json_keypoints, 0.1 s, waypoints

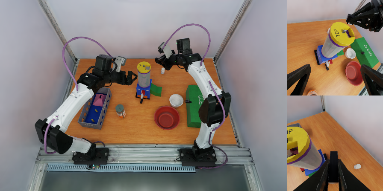R 469 -86 290, 47 68 -56, 83 -56 2, 12. L 348 81 312, 54 -61 -58, -48 -79 38, 91. Camera -160 -12 966, 51 2 -86, 1 -100 -1
{"right": {"points": [412.8, -167.5, 357.5, 456.2, -76.9, 289.9, 482.7, -94.8, 290.5]}, "left": {"points": [283.2, 154.0, 381.4, 321.1, 37.0, 332.7, 374.9, 124.9, 290.7]}}

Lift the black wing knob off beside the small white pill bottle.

{"right": {"points": [436.8, -186.7, 318.3, 514.8, -123.3, 251.3, 529.5, -145.9, 252.6]}, "left": {"points": [318.3, 136.3, 411.5, 330.3, 24.9, 341.2, 415.9, 95.5, 332.0]}}
